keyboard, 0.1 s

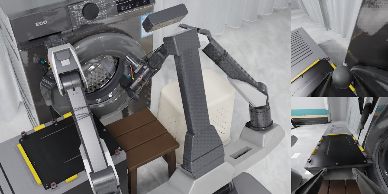R -115 980 1036, -66 63 -40, -52 0 86, 50. L -384 891 1027, -51 85 10, 18 0 98, 32. Camera 1467, 0 67 74, 100 0 0

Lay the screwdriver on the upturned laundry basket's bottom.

L> r1 x32
